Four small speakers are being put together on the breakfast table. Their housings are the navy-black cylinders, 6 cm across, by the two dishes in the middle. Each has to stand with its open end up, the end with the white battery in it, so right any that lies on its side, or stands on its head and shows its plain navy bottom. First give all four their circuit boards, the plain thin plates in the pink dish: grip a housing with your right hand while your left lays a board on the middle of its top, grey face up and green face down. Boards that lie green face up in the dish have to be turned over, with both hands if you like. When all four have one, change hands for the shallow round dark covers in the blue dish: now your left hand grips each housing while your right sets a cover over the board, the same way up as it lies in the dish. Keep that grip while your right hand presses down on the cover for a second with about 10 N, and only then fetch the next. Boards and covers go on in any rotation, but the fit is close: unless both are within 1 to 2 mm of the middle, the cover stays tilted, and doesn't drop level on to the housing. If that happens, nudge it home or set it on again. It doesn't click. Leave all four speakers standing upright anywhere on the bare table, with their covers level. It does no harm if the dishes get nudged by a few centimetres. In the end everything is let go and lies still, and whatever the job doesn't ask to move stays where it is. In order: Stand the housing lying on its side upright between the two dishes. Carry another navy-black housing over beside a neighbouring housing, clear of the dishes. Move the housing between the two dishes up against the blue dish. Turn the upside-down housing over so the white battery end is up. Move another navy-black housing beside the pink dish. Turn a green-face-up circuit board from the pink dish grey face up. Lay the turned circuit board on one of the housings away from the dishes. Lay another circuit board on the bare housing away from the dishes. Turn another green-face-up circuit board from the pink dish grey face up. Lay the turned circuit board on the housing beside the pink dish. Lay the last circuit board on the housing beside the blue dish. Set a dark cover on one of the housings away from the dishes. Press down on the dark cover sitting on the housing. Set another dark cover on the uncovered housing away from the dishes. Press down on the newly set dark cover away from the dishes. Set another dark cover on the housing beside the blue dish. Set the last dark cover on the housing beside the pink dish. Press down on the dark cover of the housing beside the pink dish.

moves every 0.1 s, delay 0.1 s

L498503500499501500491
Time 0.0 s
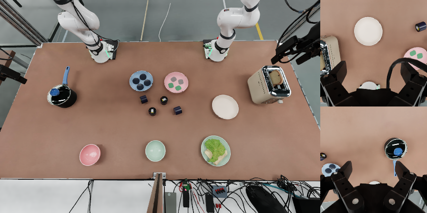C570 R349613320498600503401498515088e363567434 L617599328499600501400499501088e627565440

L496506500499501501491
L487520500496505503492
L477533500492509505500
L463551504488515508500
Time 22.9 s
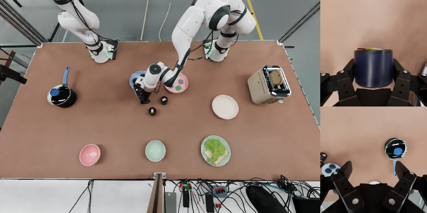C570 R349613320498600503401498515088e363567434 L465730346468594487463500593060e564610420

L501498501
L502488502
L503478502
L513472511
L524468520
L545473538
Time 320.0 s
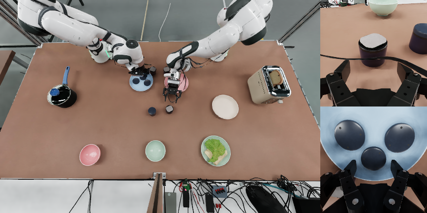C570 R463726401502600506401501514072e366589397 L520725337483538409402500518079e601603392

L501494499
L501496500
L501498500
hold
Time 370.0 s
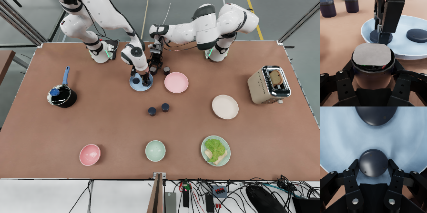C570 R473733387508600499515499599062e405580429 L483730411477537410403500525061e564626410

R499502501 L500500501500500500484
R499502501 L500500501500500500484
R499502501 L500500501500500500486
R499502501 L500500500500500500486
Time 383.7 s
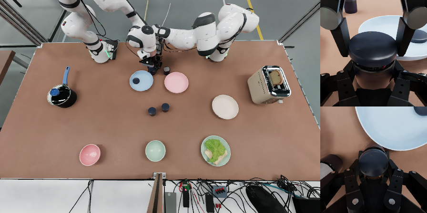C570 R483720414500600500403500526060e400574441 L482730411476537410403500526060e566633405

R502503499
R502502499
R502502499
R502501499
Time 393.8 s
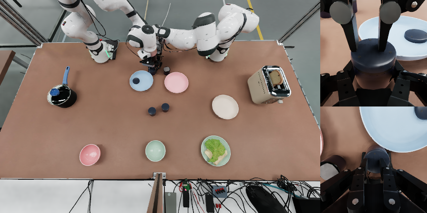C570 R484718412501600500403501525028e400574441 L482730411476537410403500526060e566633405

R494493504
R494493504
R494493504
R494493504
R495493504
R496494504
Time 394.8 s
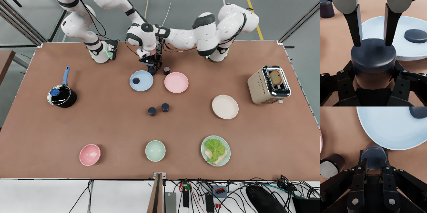C570 R483715413500600500403500526028e398573442 L482730411476537410403500526060e566633405

R500509500
R501511500
R502514499
R504517499
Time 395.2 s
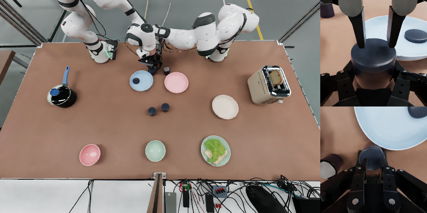C570 R482716414499600501403499526028e398573442 L482730411476537410403500526060e566633405

R505518498
R507520497
R508519497
R508517497
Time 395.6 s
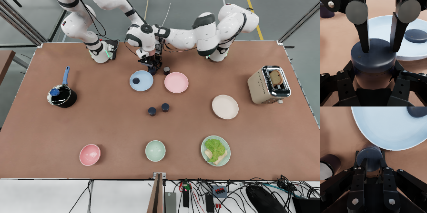C570 R481718414499600501403499526028e398573442 L482730411476537410403500526060e566633405

R508514496
R508514496
R508514496
R508514496
R508514496 L501501501
R508514496
R508514496 L501501501
R507514496 L501501501
R507514496 L501501501
R507514496
R507514496 L501501501
R507513496
R507513496 L501501501
R507513496
R507514496 L501501501
R507514496 L501501501
R507513496
R507513496
R507514496
R507514496 L501501501
R507513496
R507513496 L501501501
R507513496 L501501501
R507513496
R507514496
R507514496 L501501501
R507513496 L501501501
R507511497
R507508497 L501501501
R507496497 L501500501
R507484497
R507475497 L501499501
R506468497 L501498501
R502470499 L501498501
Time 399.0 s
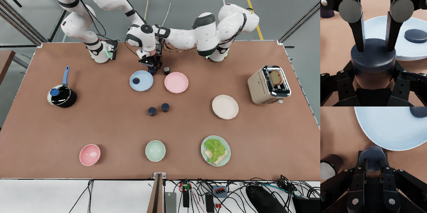C570 R483716413500600500403500526028e398572442 L482730411476537410403500526060e566634405

R500474501 L501498501
R498477502500499501500 L501498501501499500522
R498477502 L501498501501499500522
R494482499500493501540 L502498501500499500522
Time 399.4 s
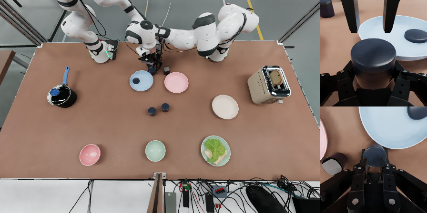C570 R483711413501600500403501526028e395571443 L482730410476537410403500526068e566634405

R491486497500488501540 L501497502500500500513
R483491492501478501540 L500489509
R476495489501470501529 L500482515
R469497487501465501516 L503468527
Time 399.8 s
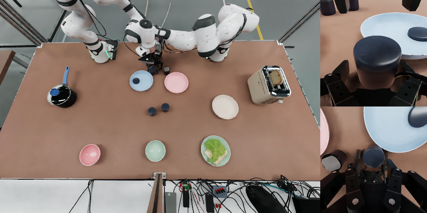C570 R482709411501600500401501511063e393570444 L483731410477539411403500525081e567635404

R467498486501462500500 L509456537
R467497487501460500500 L515450542
R468497487501460499500 L519449544
R469497487500459499500 L526459533497497499500
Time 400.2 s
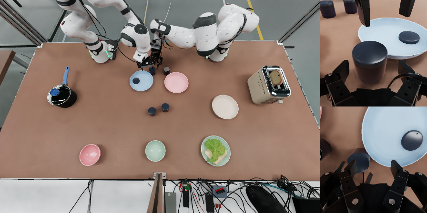C570 R472712405498600502406499467073e391570443 L483721420476540412403498526081e566633405

R470497486500459499500 L532469523496495499500
R470497486500459499500 L550478513496489499500
R470497485501460499500 L566484508496483500500
R470497484501460498500 L574489507496481501500
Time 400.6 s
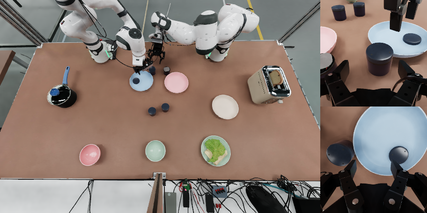C570 R463714400497600502428500430073e388569442 L493717424485540410401501517081e566632406

R470498484500460498500 L574494508497481502500
R470498484500460498500 L558505508498485502500
R470498485500460499500 L543515507498489501500e498525498
R473502487500465499500 L528517506498493501500e497525499
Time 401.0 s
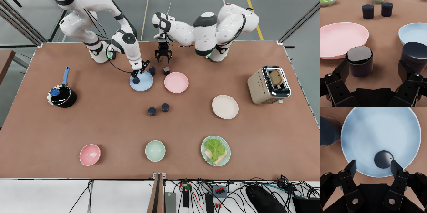C570 R455716395497600503464502407073e386568441 L509719425499539408400501502081e565636406

R477506489500469499500 L521518504498495501500
R484515493499479499500 L513510503498497502500
R490522496499486499500 L506501502497499502500
R496525498499492499500 L503493501496500503500
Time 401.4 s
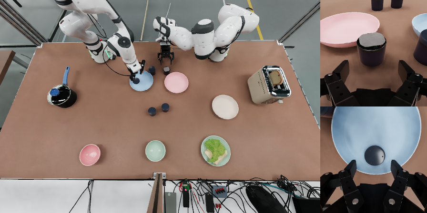C570 R449719392498600502488502401073e386569440 L513726426503541409400503498081e566642405

R499526498499495500500 L502489501495500503500e498503502
R500520497 L502489501495500503500e498504502
R500513496 L503490502496500502500
R501506495 L504491503497500502500
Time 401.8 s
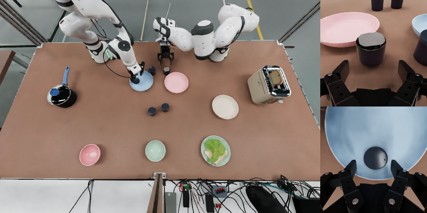C570 R448726393498600503490502401073e389570437 L513726425502540408400501498081e566643404

R501501494 L504490503497500502500
R501498494 L503488503497500502500
R501498494 L503488503496500502500
R501498494 L503488503496500502500
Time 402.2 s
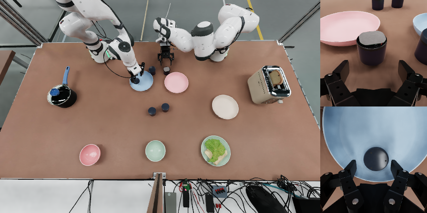C570 R448727393498600503490503401073e390571436 L513726425503540408400501498081e566644404

R501498494 L503488503496500502500
R501498494 L503488504497500502500
R502498494 L503488504497500502500
R502498496 L502490504497501502500
R502499498 L503491504497501501500
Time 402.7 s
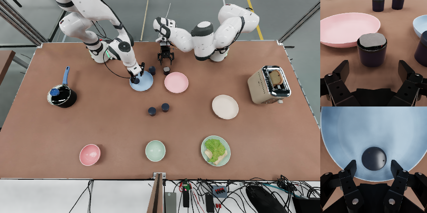C570 R448726392498600501492501400072e390571436 L513725425503540408400501497081e566644404

L503492504497501501500
L503492504497501501500
L503492504497501501500
L502492504497501501500
L502492504498501501500
L502493505
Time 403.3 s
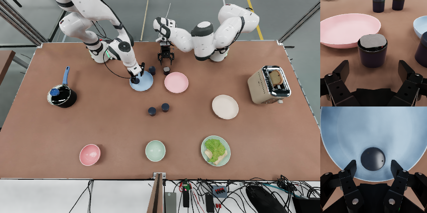C570 R449726391498600501492501400072e390571436 L513725425503539408400501497081e566644404

L502493505
L502493505
L502493504
L502494504
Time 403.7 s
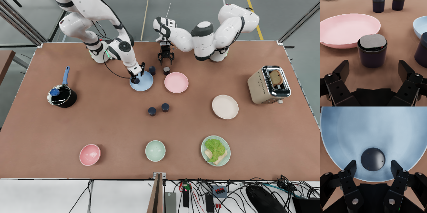C570 R449726392498600501492501400072e390571436 L513725425503539408400501497081e566644404

L502494504
L502495503
L502495503
L502495503
L502495503
L501496503
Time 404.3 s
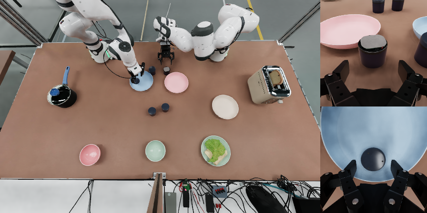C570 R449726392498600501492501400072e390571436 L514724425503539408400501498081e566644404

L501497502
L500498501
hold
L500498499
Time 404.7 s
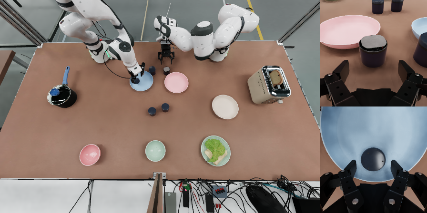C570 R449726392497600502492501400072e391571436 L514724426502538408400500498081e566644404

L500498498
L500498498
L500499499
L500499499
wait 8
R500501500 L500499497
R500502500 L500500495
R499506501 L501503488
R499510501 L501506480
R499513501 L501509471
R499516500 L499512464
R501515499 L497514462
R501513499 L495514463500503501500e520496479
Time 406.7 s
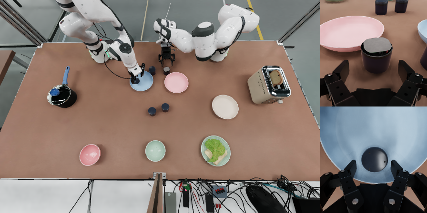C570 R448730393497600502492502400072e392572434 L515726419505537407400501495081e568644402

R502509498 L494510470500504501500e517498482
R502507498 L495508477501505500500
R503505497 L495505487501505499500
R503505497 L494504493501506499500
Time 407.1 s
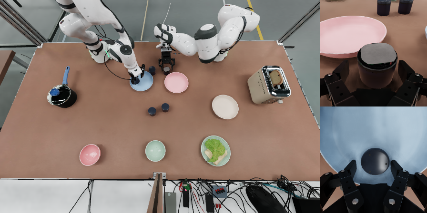C570 R447732393496600503492502400072e394573433 L516729412506537407400499493081e571644399

R503505497 L493503496501506499500
R502505498 L493503496501506499500
R502505498 L493503496501505499500e507503493
R502504498 L493502495501505499500e507504493
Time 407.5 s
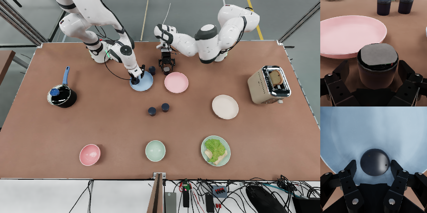C570 R447733393496600503492502400072e395574432 L515729412506537407400499494081e571644398

R502502498 L494503495501505499486
R503502498 L496504496501504498486
R503501497 L497504496501504498486
R503501498 L497504496501504498500
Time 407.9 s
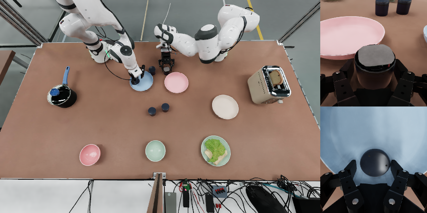C570 R447733393496600503492502400072e395574432 L515728411505536407400499495067e571644398

R502501498 L497504496501504499500
R502501498 L497504496501504499500
R502501498 L498504496501504499500
R502501498 L498504496501504499500
R502501498 L498504496501504499500
R501502499 L498504496501504499500
L498504496501503498500
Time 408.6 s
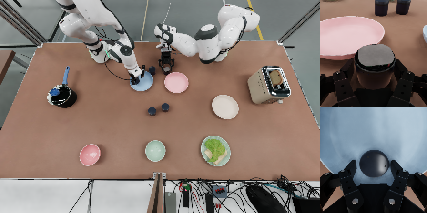C570 R448733392497600502492502400072e395574432 L514728411503536407400499496067e572644398

L499505496502503498500
R499501501500500500494 L498505497502502499500
R499500501500500500494 L498505498502502499500
R500499500500500500495 L497505499502502499500
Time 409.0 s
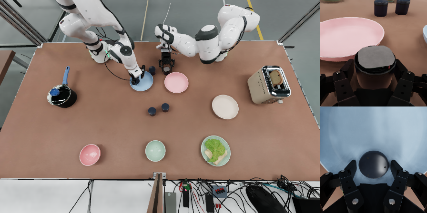C570 R448734392498600502492501400067e395574431 L515728411504536407400499496067e572644397

R500500501 L497505499502502499500
L497505499502502499500
L497505499502502499500
L497505499502502499500
L498505500
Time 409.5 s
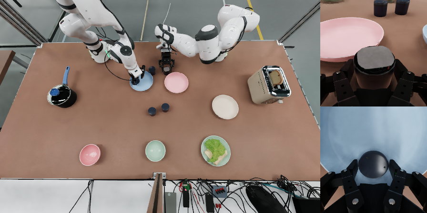C570 R448734392498600502492501400067e395574431 L514728411503536407400500497067e572644397

L500505500
L501504501
L501504501
L500503502
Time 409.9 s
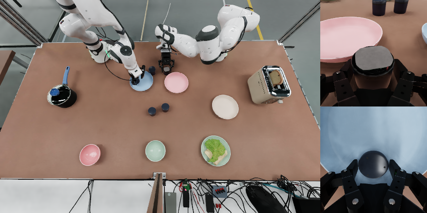C570 R448734392498600502492501400067e395574431 L514728410502537407400500498067e573644397

R499500501501500500495 L500503502501500500494
R499500501501500500495 L500503502501500500494
R499500501501500500495 L500503502501500500494
R499501504 L500503502
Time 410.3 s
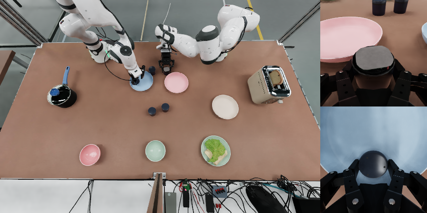C570 R448733391498600501492501400062e395574431 L514728410502537407400500498061e573644397

R499501504 L500503501
R499501504 L500503501
R499501504 L500503501
R499501504 L500502501
R499501504 L500502501
R499501504
R499501503
R499501503
